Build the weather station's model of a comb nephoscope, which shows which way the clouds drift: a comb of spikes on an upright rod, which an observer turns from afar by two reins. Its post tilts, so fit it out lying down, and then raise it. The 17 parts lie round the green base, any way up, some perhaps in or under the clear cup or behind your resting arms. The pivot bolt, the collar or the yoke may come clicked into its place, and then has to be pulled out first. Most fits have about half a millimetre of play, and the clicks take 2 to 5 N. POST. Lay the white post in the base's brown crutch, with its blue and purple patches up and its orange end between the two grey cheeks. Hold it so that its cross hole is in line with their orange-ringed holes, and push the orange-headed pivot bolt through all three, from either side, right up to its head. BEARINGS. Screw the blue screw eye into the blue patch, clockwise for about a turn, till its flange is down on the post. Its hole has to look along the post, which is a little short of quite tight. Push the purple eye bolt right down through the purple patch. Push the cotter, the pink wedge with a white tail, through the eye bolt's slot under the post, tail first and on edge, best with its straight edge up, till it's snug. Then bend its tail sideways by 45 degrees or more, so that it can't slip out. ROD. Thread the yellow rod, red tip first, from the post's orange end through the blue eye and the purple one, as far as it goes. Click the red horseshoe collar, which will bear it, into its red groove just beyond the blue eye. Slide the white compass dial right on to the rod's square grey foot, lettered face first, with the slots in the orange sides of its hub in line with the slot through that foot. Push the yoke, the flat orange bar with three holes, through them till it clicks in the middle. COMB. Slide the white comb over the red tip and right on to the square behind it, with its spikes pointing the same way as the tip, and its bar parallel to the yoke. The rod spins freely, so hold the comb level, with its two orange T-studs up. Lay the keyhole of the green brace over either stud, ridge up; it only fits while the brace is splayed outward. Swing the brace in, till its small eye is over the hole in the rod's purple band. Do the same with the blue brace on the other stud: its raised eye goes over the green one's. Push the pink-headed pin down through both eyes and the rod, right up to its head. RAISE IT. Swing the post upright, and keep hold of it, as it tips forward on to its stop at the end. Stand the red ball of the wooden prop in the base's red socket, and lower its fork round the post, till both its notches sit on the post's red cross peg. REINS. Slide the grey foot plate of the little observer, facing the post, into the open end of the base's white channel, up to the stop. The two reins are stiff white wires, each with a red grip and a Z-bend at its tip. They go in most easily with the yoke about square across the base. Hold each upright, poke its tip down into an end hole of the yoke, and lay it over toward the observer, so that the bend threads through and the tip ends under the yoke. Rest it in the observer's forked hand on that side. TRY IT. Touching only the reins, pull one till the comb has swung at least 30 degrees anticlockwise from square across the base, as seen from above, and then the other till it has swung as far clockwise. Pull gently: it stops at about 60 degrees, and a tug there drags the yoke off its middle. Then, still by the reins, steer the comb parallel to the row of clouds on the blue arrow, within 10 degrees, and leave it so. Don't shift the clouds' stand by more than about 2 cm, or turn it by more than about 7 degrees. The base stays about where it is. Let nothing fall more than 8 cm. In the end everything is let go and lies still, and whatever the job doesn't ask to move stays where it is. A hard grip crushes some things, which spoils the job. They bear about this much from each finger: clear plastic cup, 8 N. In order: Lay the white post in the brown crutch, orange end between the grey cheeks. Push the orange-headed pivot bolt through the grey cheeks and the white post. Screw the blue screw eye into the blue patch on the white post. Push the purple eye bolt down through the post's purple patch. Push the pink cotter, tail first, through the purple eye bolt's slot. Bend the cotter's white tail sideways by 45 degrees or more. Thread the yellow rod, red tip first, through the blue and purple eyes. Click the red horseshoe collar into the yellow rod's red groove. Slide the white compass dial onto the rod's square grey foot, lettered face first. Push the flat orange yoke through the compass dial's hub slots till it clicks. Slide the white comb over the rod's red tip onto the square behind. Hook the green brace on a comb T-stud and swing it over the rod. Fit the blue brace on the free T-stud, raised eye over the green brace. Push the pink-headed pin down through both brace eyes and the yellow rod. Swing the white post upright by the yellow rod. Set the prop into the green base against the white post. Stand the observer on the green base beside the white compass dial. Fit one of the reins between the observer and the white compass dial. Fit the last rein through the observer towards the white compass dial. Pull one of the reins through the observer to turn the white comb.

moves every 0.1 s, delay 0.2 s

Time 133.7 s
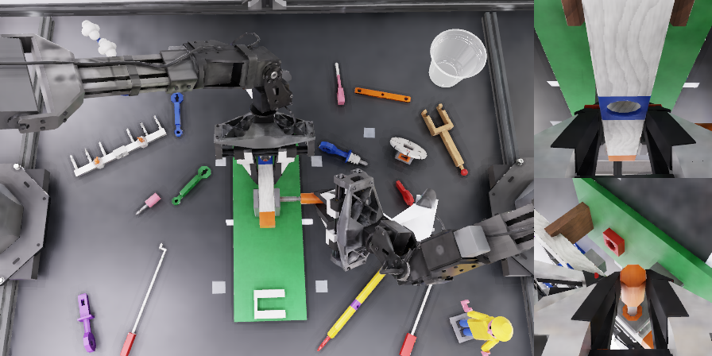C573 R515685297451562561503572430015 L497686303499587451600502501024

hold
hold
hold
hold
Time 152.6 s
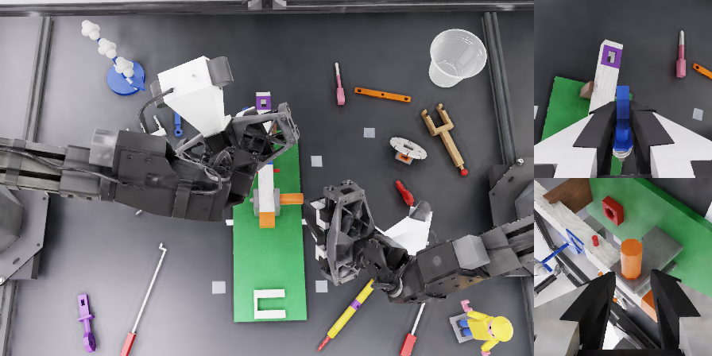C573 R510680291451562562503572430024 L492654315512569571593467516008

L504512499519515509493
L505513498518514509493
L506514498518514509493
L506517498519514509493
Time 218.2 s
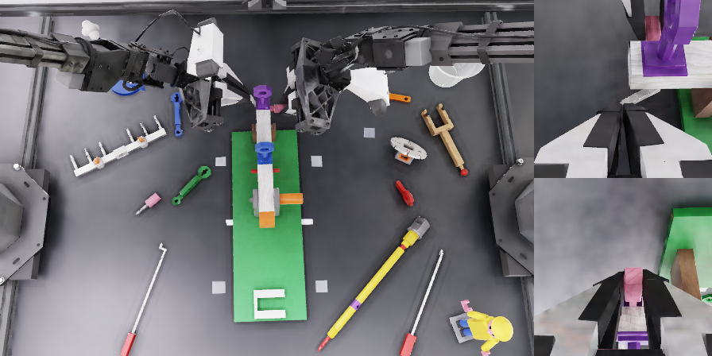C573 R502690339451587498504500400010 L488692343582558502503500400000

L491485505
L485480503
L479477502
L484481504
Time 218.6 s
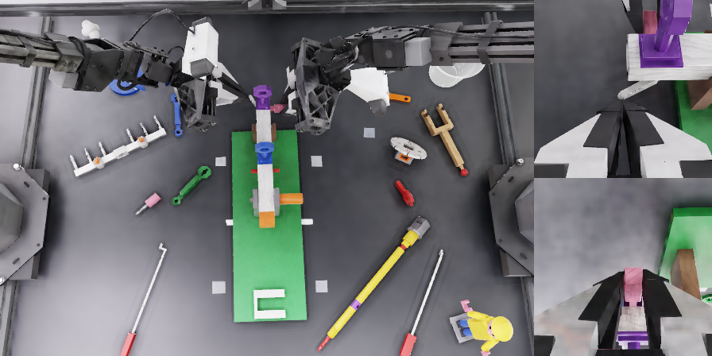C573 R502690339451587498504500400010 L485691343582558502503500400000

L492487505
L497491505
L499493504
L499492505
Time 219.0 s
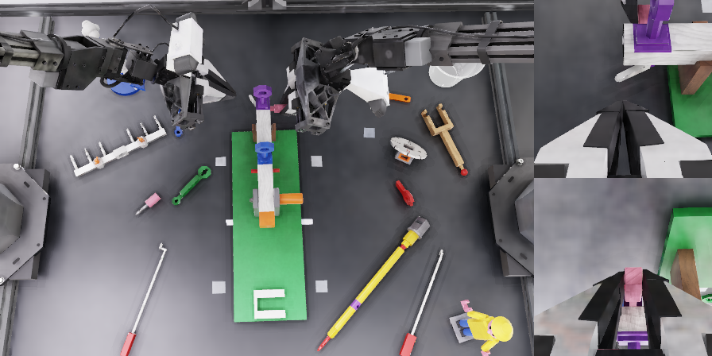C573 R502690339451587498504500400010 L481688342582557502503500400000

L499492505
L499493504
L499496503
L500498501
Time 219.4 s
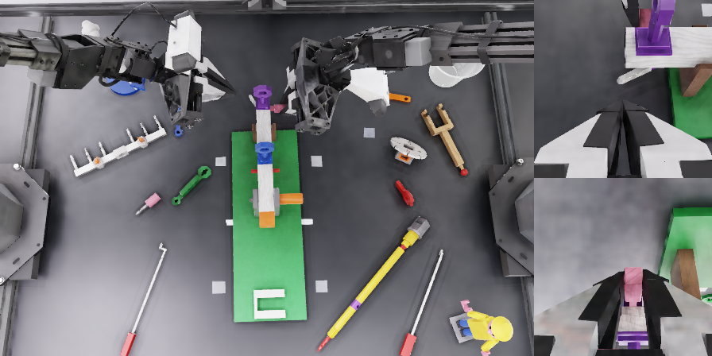C573 R502690339451587498504500400010 L481687343582557503503500400000

L500499500
hold
R499500500500500500514
hold
R500499500500500500496
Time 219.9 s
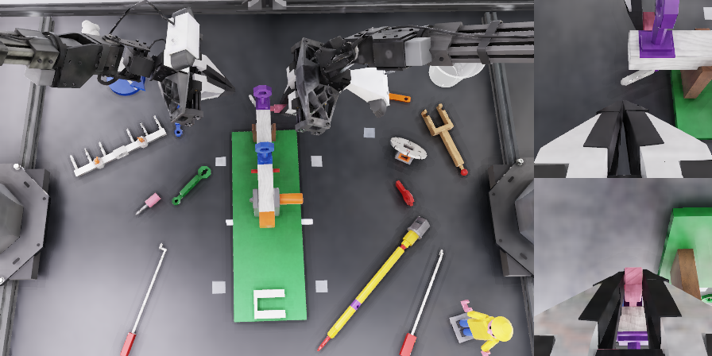C573 R502690339451587498504500400011 L481686343583556503504500400000

R500500500500500500489
R500500500500500500495
hold
hold
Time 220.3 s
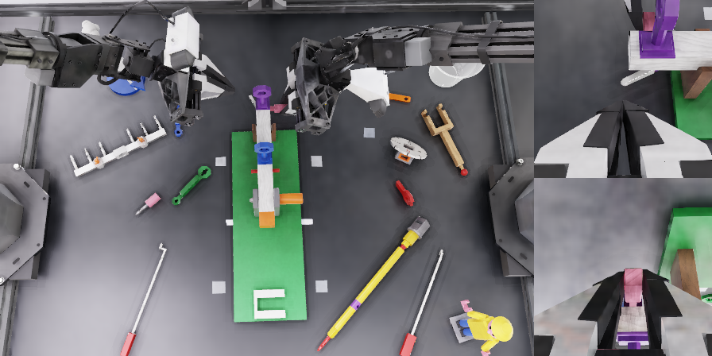C573 R502690339451587498504500400011 L481686343583556503504500400000

hold
R500500500500500500508
R500500500500500500508
R500500500500500500505
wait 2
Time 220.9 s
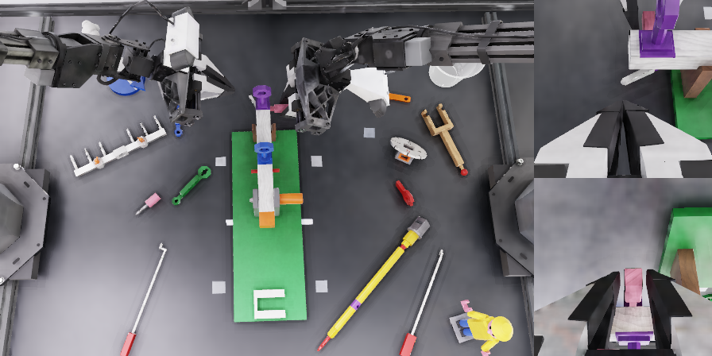C573 R502690339451587498504500400018 L481686343583556503504500400000

hold
R504494500
R507489500
R512479501
R514471502
R511477504
R506488503
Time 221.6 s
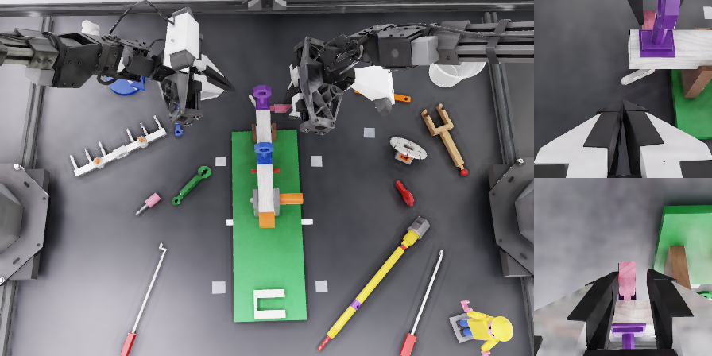C573 R504687338452588497505500400019 L481686343583556503504500400000

R503494502
R502495501
R502495501
R501495502
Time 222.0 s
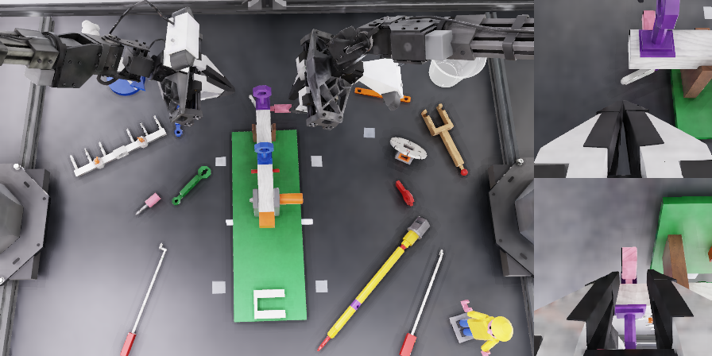C573 R506684338452588498505500400019 L481686343583556503504500400000

R501496502
R501498502
hold
hold
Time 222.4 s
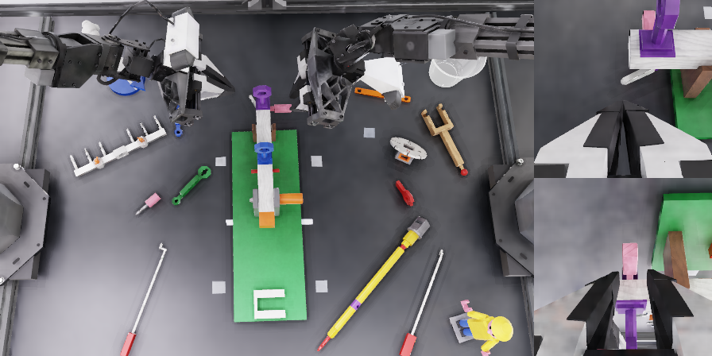C573 R506683338451587498504500400019 L481686343583556503504500400000

hold
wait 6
R510501488501495498512
R520502477502490497512
R516501480501491497507
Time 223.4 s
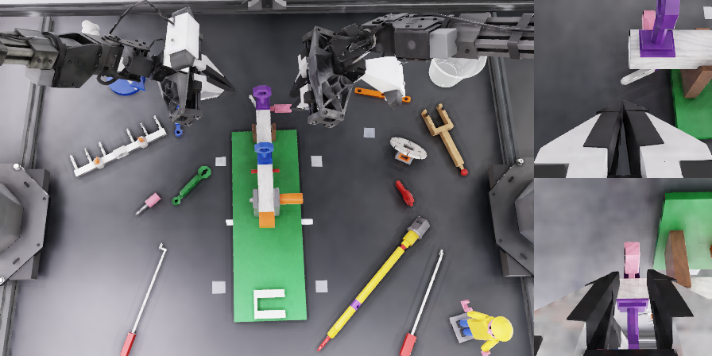C573 R506683338451587498504500400021 L481686343583556503504500400000

R517501476501490497500
R521503469501488496500
R525503464502485495500
R516503474501489497500
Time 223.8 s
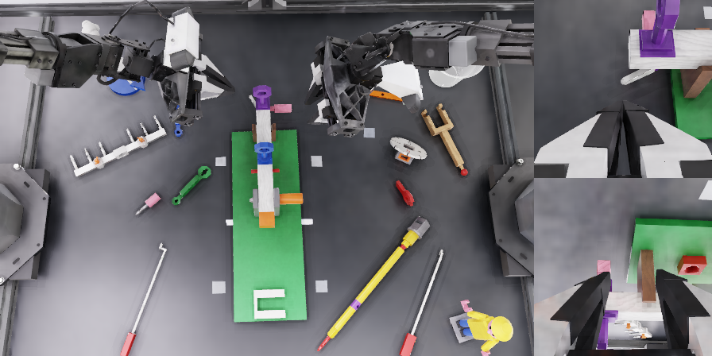C573 R513683332455589495513501401030 L481686343583556503504500400000

R517503474501489497500
R522504471501488496500
R526504464501485495500
R517504474501489496500
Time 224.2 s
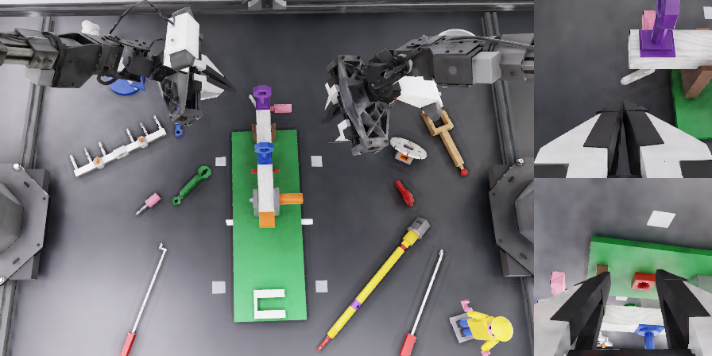C573 R521683323459591491526502403030 L481686343583556503504500400000

R518505474501489496500
R522505471501487495500
R527505466501485495500
R518505475501489496500
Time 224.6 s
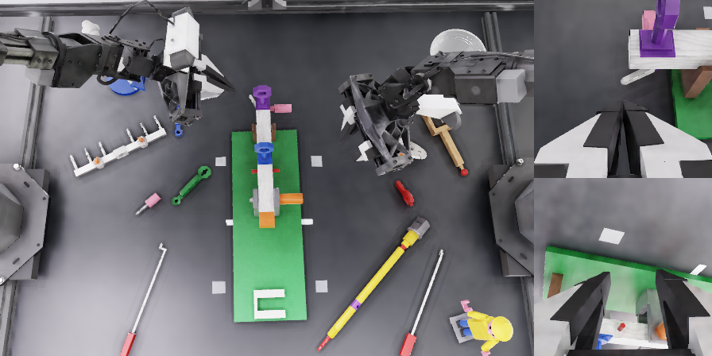C573 R528683315464592487537502407030 L481686343583556503504500400000

R520506475501489496500
R524506472501487495500
R529506466501485494500
R520506476501489495500
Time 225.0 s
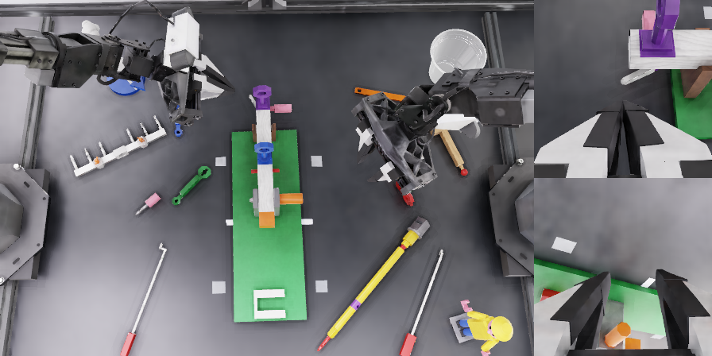C573 R535683306469594485549502413030 L481686343583556503504500400000

R520506477501489495500
R524506475501488495500
R526506471501487495500
R522507476501489495500
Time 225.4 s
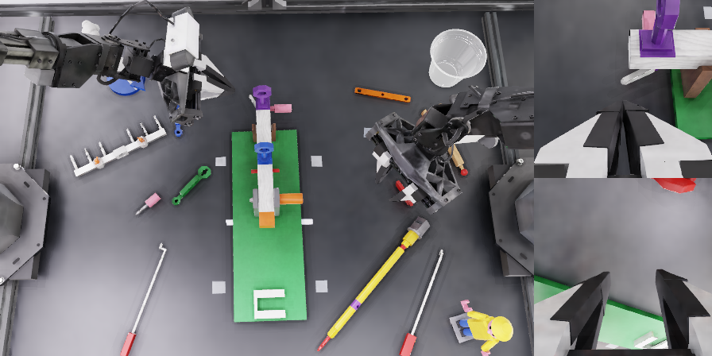C573 R543683298475595483560501420030 L481686343583556503504500400000

R518507480500491495500
R516506483500493495500
R514506485500494495500
R512506487500494496500
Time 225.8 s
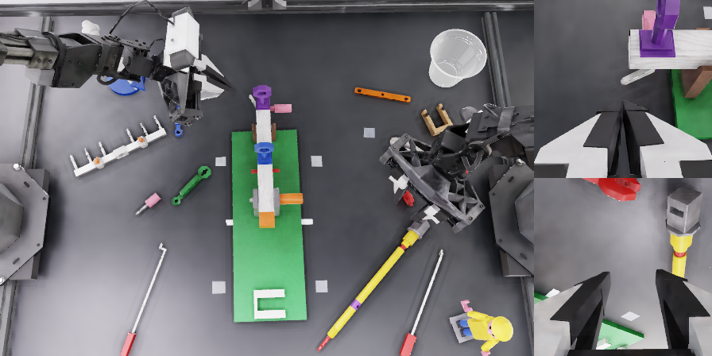C573 R549684290480596481568500427030 L481686343583556503504500400000

R510506489500495496500
R509506490500496496500
R509505491500496497500
R509506491500496497500
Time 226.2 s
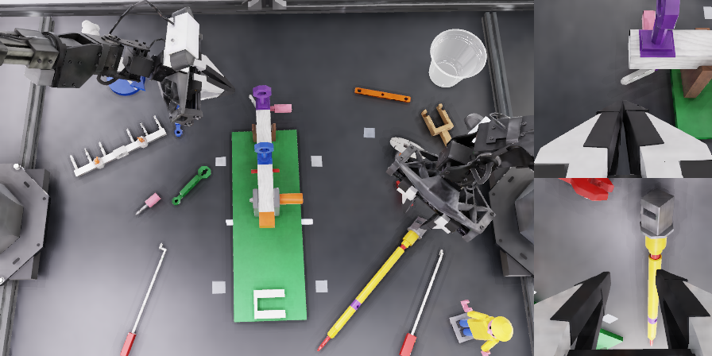C573 R552684287483597481572499430030 L481686343583556503504500400000

R509506491500495496500
R507506493500496496500
R505505495500498497500
R504505497500499497500
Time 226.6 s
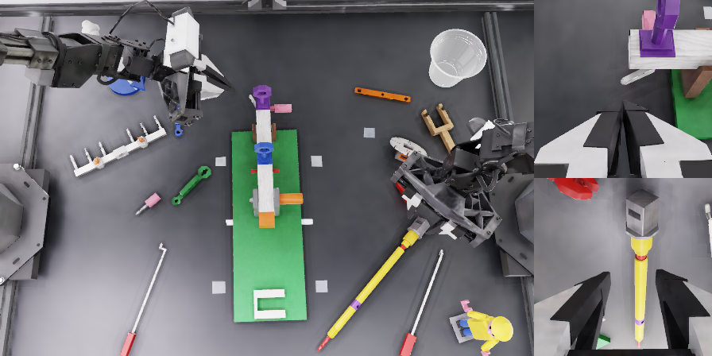C573 R554684284484597480574499433030 L481686343583556503504500400000

R503505497500498497500
R503505497500498497500
R503505497500498498500
R502504498
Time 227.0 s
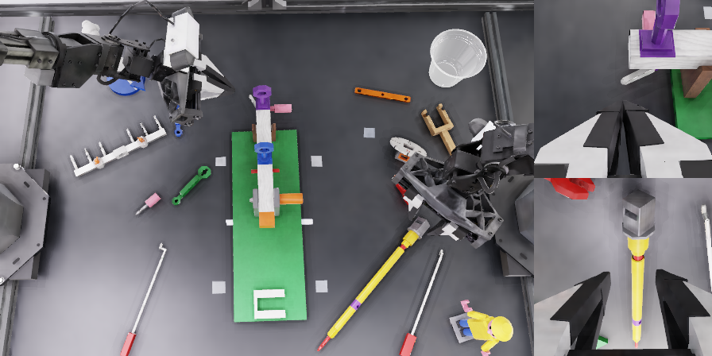C573 R555684284484597481574499433030 L481686343583556503504500400000

R502504499
R501502499
hold
hold
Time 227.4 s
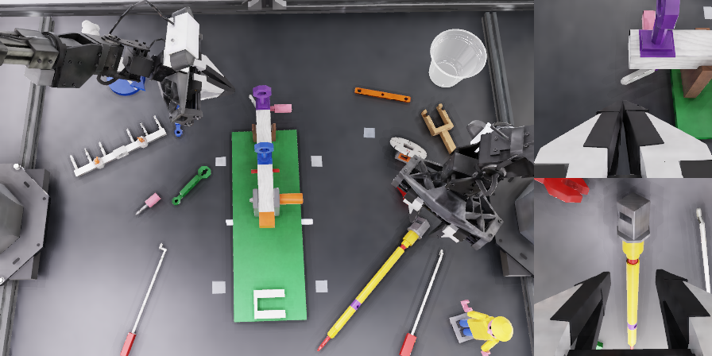C573 R555685284486597480575497434030 L481686343583556503504500400000

hold
R499511498
R497520497500500499500
R497524496
R497522495
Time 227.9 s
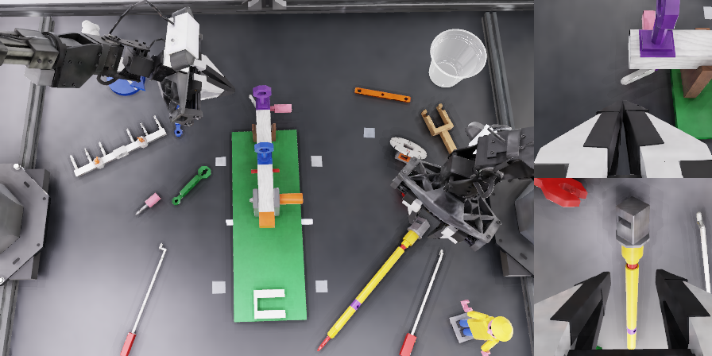C573 R555687283487597481575497434030 L481686343583556503504500400000

R498517496
R498513497
R499509498
R499507498
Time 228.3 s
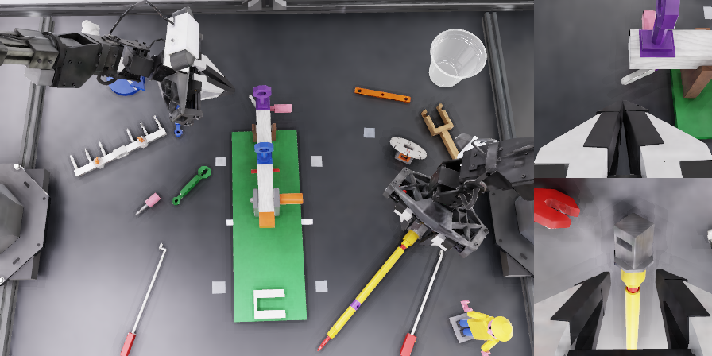C573 R554695282488597481575496434030 L481686343583556503504500400000

R500504499
hold
hold
hold
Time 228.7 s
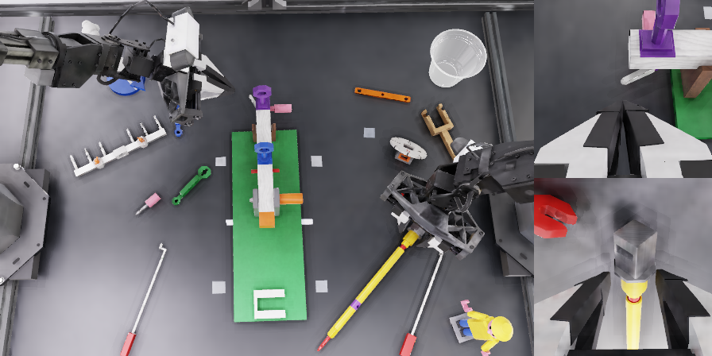C573 R554697282488597481575496434030 L481686343583556503504500400000

R500500499500500500469
R500499499500500500469
R500499499500500500482
R500499500500500500483
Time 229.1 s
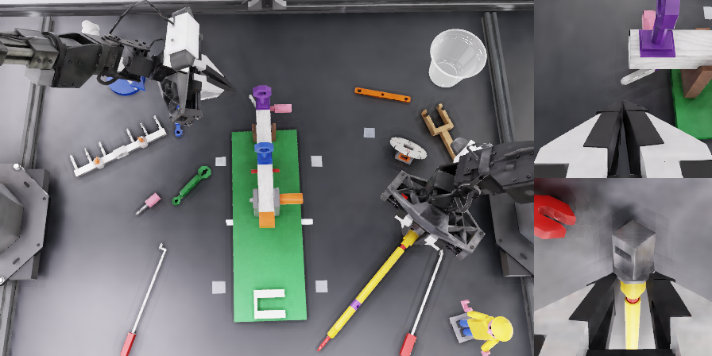C573 R554697281488597480575496434017 L481686343583556503504500400000

R500499500500501500483
R500493500
R499486500
R499479500
R496474501
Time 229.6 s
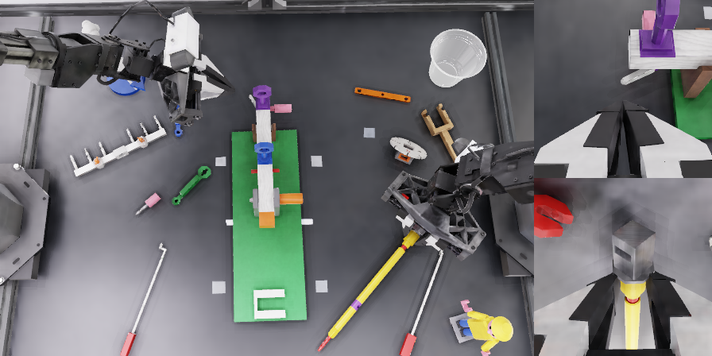C573 R555696281488597480575496434017 L481686343583556503504500400000

R495474501
R495476501
R494483501
R494490501
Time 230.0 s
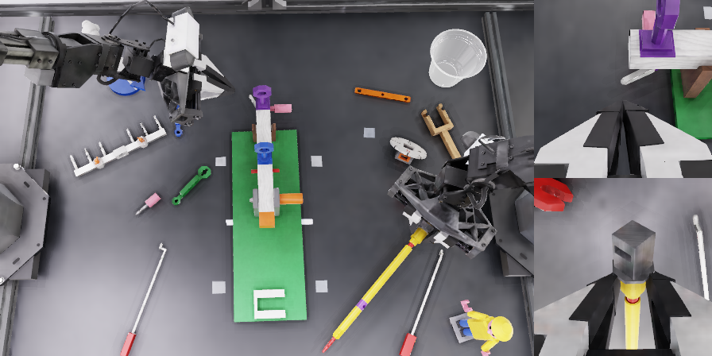C573 R555689281489597480575495434017 L481686343583556503504500400000

R495495501
R494495501
R495496501
R495497501
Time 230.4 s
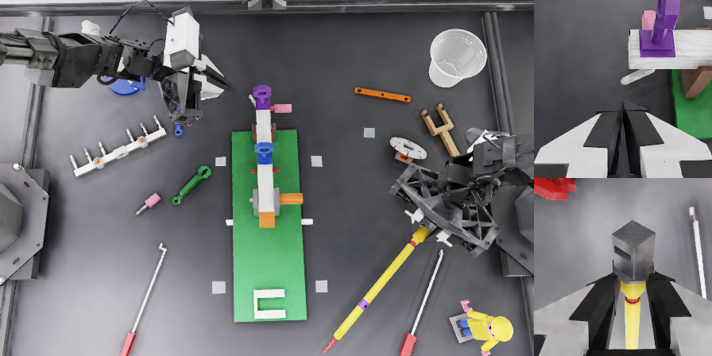C573 R555687281489597480575495434017 L481686343583556503504500400000

R497498500
R498499500
hold
hold
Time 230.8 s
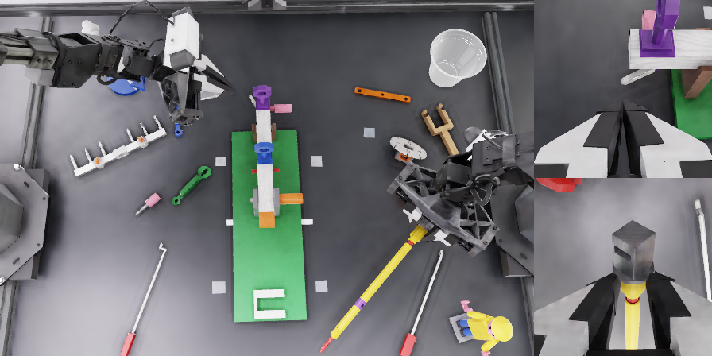C573 R554686281488597481575496434017 L481686343583556503504500400000

hold
R493498497501493505490 L495494497
R487495494501487509490 L489489494
R482492492502483512490 L482479490
R480491491502482513490 L476474488
R486494493502488509490 L483482491
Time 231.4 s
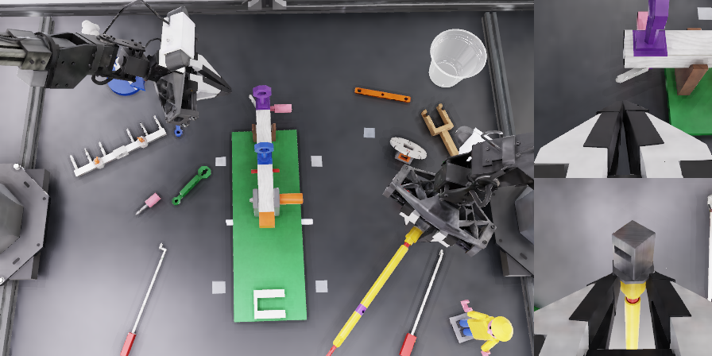C573 R551685280484597480581502441017 L479683342583556503504500400000

R487494493502489509490 L482483490
R485493492503486511490 L478479486
R487493494502489509490 L482483490
R486492493503488510490 L491493494
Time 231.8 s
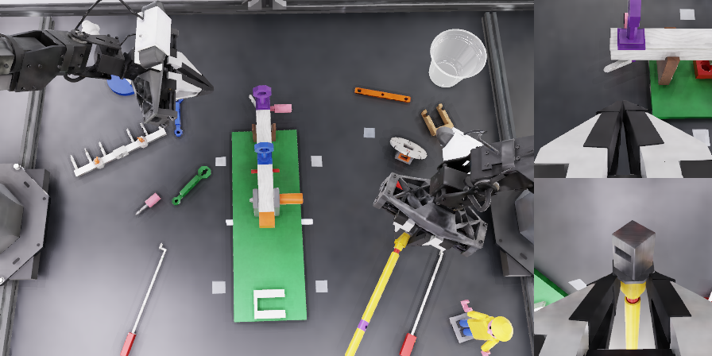C573 R546683278475595479589513456017 L472675339583556504504500400000

R483490492504485512490 L497501497
R480488490505483514490 L499502498
R479487490506483514490 L499503498
R480486490507483515490 L499502499
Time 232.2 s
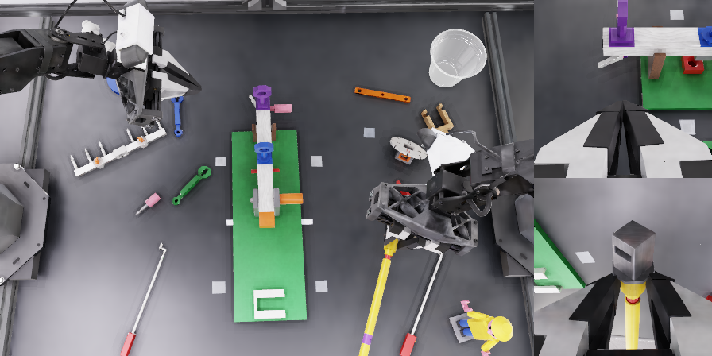C573 R542680275467592478592526472017 L469671337583556504504501400000

R480486489507483515490
R480485490507483515490
R480485490507483515490
R480484490508484516490
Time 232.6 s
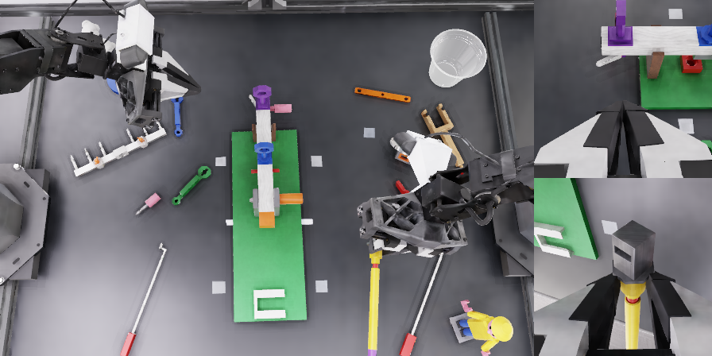C573 R536676271457587477590543494017 L469672337583556503504501400000

R481484490509485516490
R481483489509485516490
R481482489510485516490
R481481490510485516490
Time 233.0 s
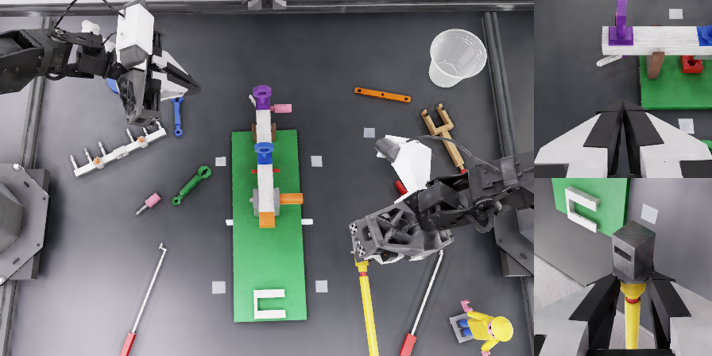C573 R530671268447581475580557516017 L469672337583556504504500400000

R481481490511486516490
R482481491511487516490
R482480490512487516490
R483479490512487516490
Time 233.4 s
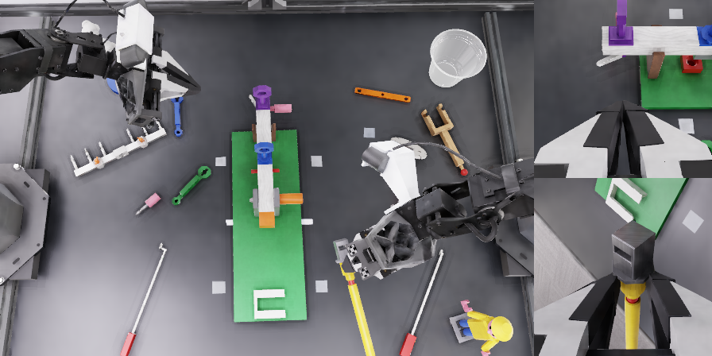C573 R524666265438574474564567537017 L469672337583556504504500400000

R483479490513487516490
R483478491513488516490
R484478491514489516490
R484478491514489516490
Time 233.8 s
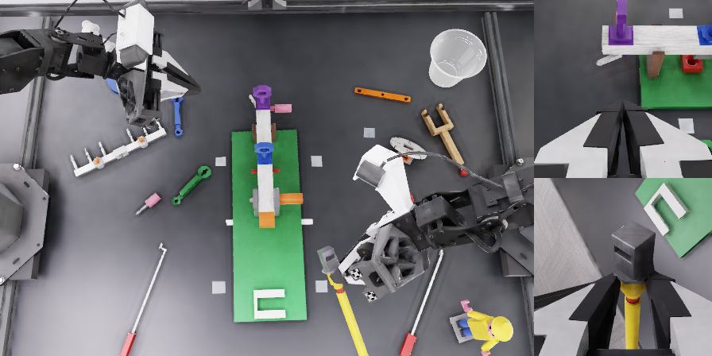C573 R520660261430566473544570557017 L469672337583556503504500400000

R485477490515489517490
R485477491515490517490
R486477491516491517490
R490483495511494512490
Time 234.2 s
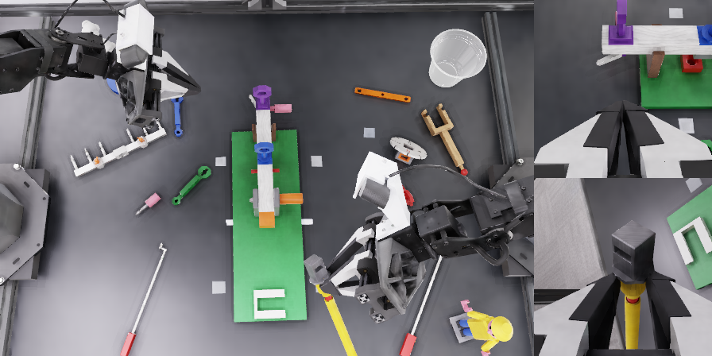C573 R515654258422557474523565572017 L469672337583556503504500400000

R491484495510495510490
R491485495511495510490
R491483494511495511490
R494488495507497507490
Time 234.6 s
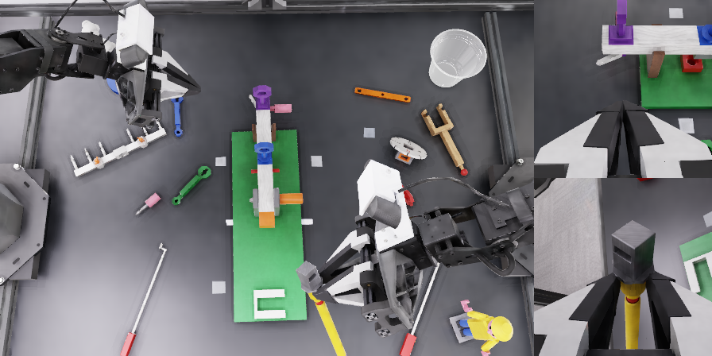C573 R512649257417549474508557582017 L469672337583556503504500400000

R494489496506498506490
R494489497506499506490
R494488497506499506490
R494489496506499506490
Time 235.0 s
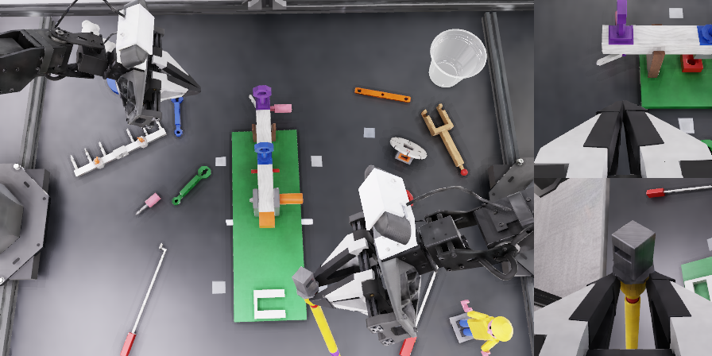C573 R511646255415545474499549587017 L469672337583556503504500400000

R494488496506499506490
R495490497505499505490
R496493499502500503490
R497495499
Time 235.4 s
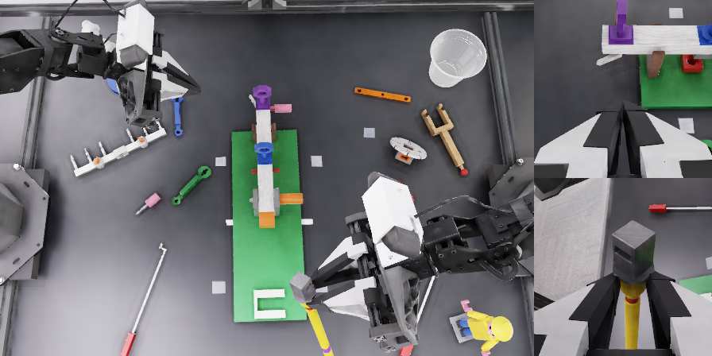C573 R510644254412541475494542590017 L469672337583556503504500400000

R497496499
R498496499
R498497499
R498497499
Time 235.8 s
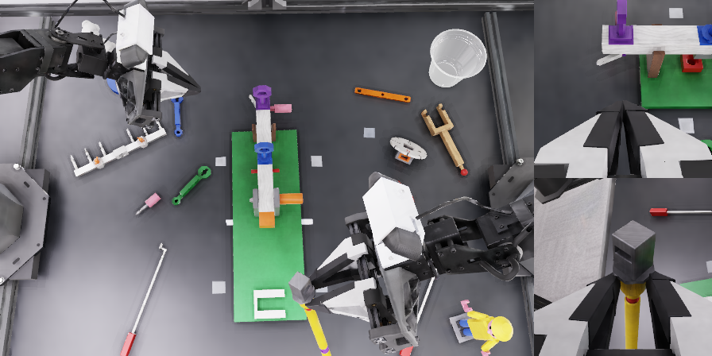C573 R509643254412541475494542590017 L469672337583556503504500400000

R499498499
hold
hold
hold
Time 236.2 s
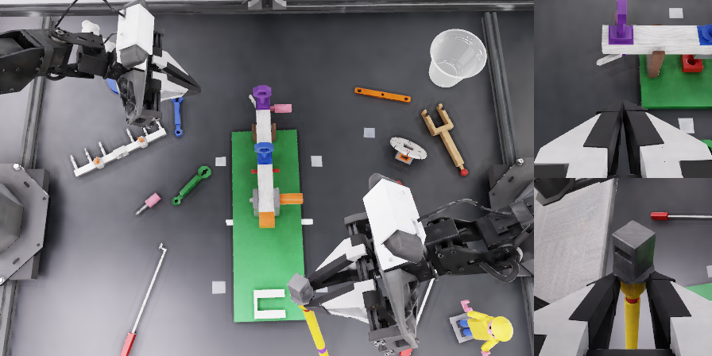C573 R509642254412540475493541591017 L469672337583556503504500400000

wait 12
R498492498507498505490
R495484496513496510490
R494479494516496513490
R494477494517496514490
R494477495518497513490
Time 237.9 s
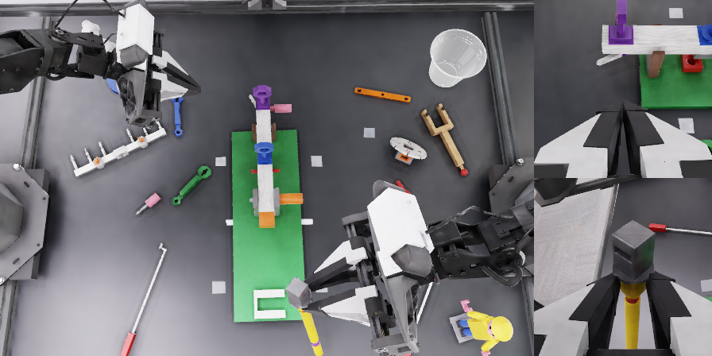C573 R508639253410536476487531594017 L469672337583556503504500400000

R495477496518498513490
R496477496517499512490
R497477496517500512490
R497477496517500512490
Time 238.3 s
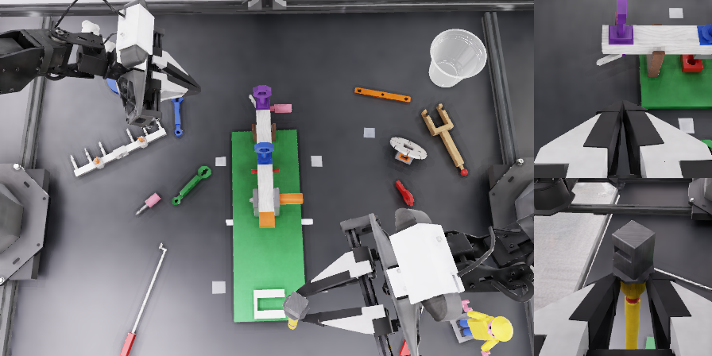C573 R506632251406526479480505598017 L469672337583556503504500400000

R498477497518501511490
R499478498518502511490
R499478498518502510490
R500479498518503509490
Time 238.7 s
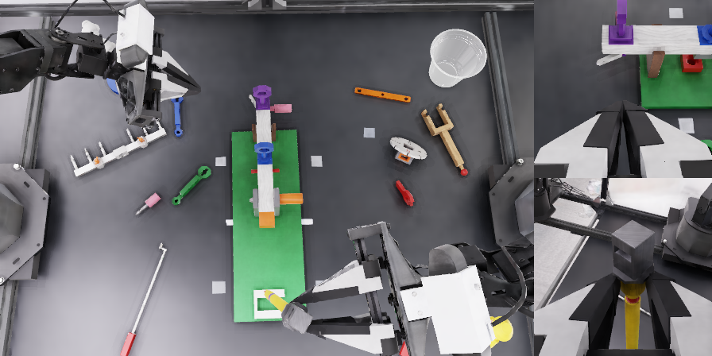C573 R505624250403516483480478595017 L469672337583556503504500400000

R501479498518503509490
R502483498519504508490
R503485498519504507490
R502497498520504503490
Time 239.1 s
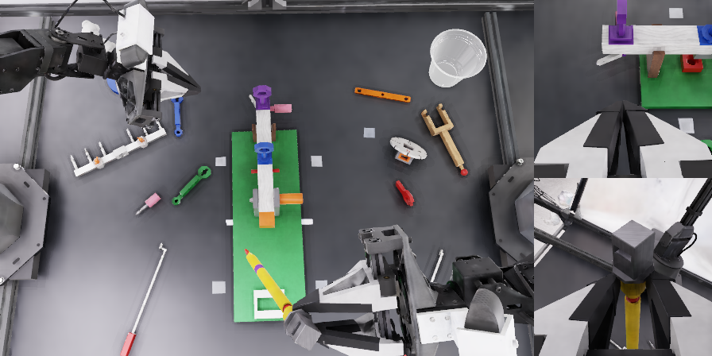C573 R504617250401508489487452587017 L469672337583556503504500400000

R501507498520504501490
R500522498519504497490
R500533497519503494490
R500542498519502492490
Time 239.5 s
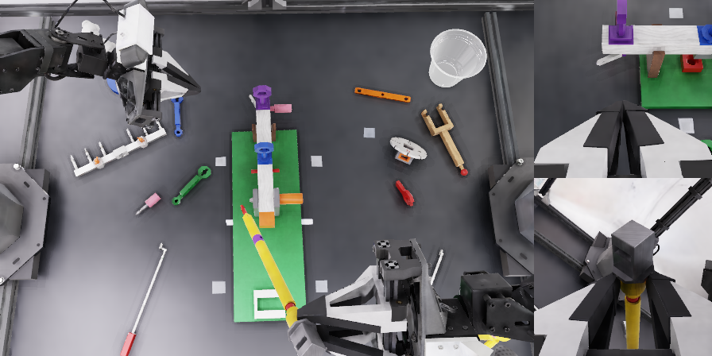C573 R505617249400505495493430571017 L469672337583556503504500400000

R501546499518502491490
R501536500513502493490
R502537500512502493490
R502541499514502492490
